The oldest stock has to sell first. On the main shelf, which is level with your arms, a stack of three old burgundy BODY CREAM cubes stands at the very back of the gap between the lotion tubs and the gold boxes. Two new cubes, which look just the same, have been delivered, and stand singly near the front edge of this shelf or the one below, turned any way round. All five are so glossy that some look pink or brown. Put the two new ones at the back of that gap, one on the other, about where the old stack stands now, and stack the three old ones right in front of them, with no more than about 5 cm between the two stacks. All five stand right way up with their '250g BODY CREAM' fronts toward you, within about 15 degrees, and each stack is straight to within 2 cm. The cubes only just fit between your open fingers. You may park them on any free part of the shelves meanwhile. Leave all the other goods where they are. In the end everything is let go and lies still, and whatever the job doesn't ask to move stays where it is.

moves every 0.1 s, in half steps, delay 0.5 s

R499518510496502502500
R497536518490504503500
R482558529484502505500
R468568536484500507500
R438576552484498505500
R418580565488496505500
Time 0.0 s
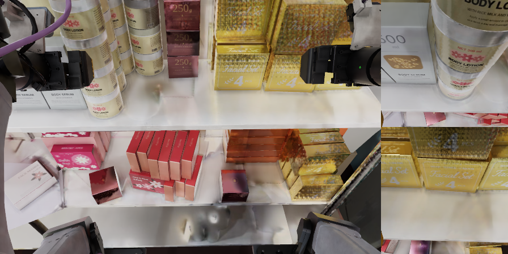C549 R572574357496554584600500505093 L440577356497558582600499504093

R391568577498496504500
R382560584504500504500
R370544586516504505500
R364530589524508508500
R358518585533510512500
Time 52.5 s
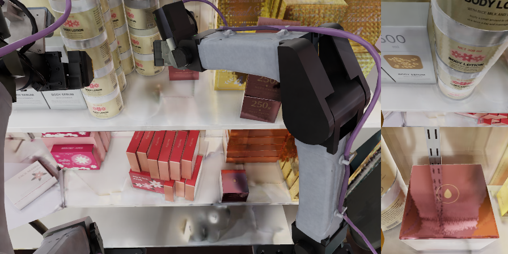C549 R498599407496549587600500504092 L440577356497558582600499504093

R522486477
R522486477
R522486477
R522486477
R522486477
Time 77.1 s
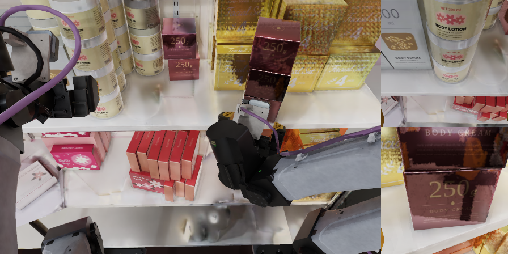C549 R541613357536513593593497464092 L444580344496554584600501503092

R506490496502508498500 L506500496
R506492494502506496500 L508500499
R506494494502506496500 L508500499
R506494496500506496500 L506500496
R506496496500504496500 L506500496
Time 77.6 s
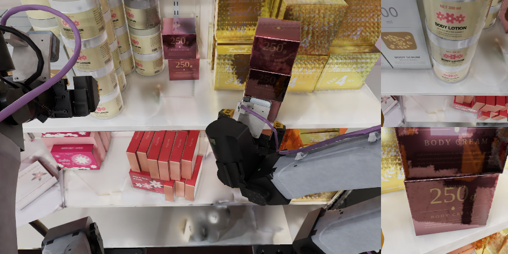C549 R541611358537511592593500463092 L444580345497554584600501503092

R504496496 L508500497
R504496496 L508500499
R504496496 L506500498
R504496496 L506500496
R504496496 L506500496
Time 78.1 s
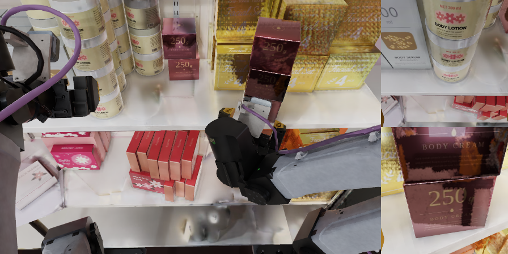C549 R541611357538511592592501462092 L444580345497554584600502503092

R504496496 L508500499
R504498498 L508500499
L506500498
L506500496
R505512510496502494500 L506500496
R511528523493500491500 L508500497
R509530545495502492500 L508500499
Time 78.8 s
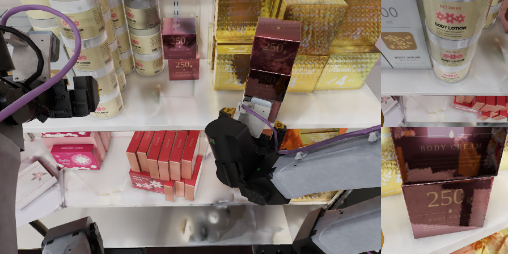C549 R542610357539510592592501461092 L444580345497554584600502503092

R508526561498500498500 L506500498
R500516558 L506500496
R492502554504492506500 L506500496
R500494530505490508500 L508500497
R515498511504490506500 L508500499
R524504500502490502500 L508500499
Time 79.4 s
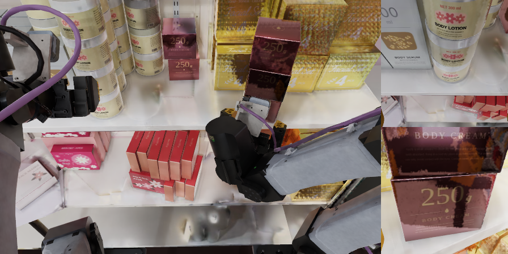C549 R544614360543511590590494457092 L444580345497554584600502503092

R530506494500490502500 L506500496
R528504496500484500500 L506500496
R532506498500480500500 L506500496
R532506504500474498500 L506500498
R528506508500470498500 L508500499
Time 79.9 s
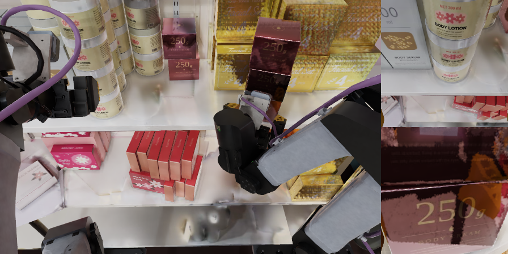C549 R546615367543511589590495457092 L444580345497554584600502503092

R525506512498470496500 L508500497
R523506516498472496500 L508500497
R514500527500482496500 L506500496
R507496539502490496500 L506500496
R499494538504500496500 L506500496
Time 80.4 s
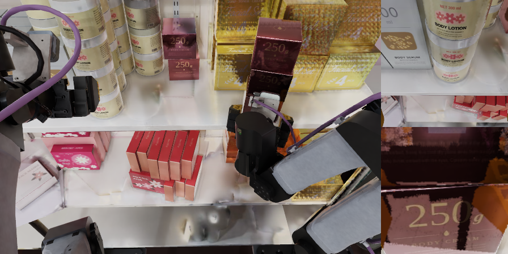C549 R548616367529512595596498471092 L444580345497554584600502503092

R494490536504504498500 L508500497
R493486522506502498500 L508500497
R493482514508498497500 L508500497
R495486510508498503500 L506500498
R493484508509496509500 L506500496
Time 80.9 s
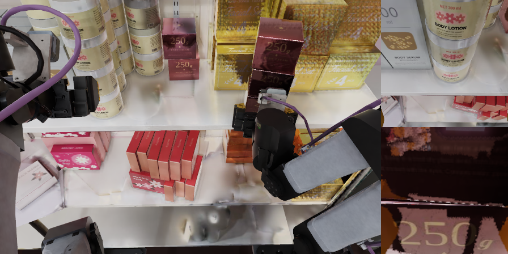C549 R550617372516514598599497484093 L444580345497554584600502503092

R493484508509496509500 L506500496
R493484508509496509500 L506500498
R491484507509496509500 L506500498
R491484507509496509500 L506500498
R493484508509496509500 L506500496
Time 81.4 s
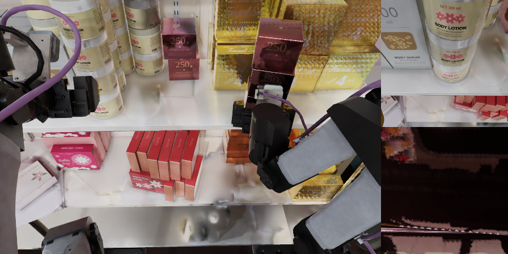C549 R550617375519514597598495481093 L444580345497554584600502503092

R493484508510496507500 L506500498
R493486508510496507500 L506500498
R491486507508496507500 L506500498
R491486507508496507500 L506500498
R494486506508496507500 L506500498
R493486508508496507500 L506500498
R493486508508496507500 L506500496
R493486508508496507500 L504500496
R494486506508496507500 L504500496
R496494504504498502477 L504500496
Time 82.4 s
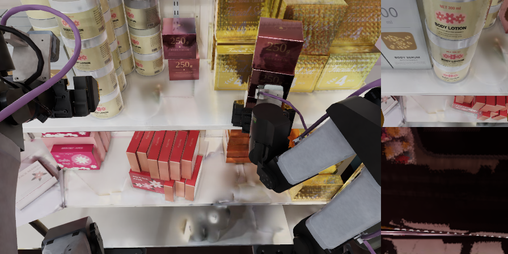C549 R550617375519513597598496481093 L444580345497554584600501503092

R500500500500500500477 L506500498
R500500502500500500479 L506500498
R500500502500500500479 L504500496
R500500502500500500479 L502500496
L504500496
L506500496
L504500496
L502500496
L504500496
L504500496
L504500498
L502500496
L504500496
L504500496
R491454507519498509490 L506500496
R485408515539496519490 L504500496
R477396517544496525490 L504500496
R467382516550496529490 L504500496
R441388510546494531490 L504500496
R415394506544492533490 L502500496
R392398503542490535490 L502500496
R384404502538492535490 L504500496
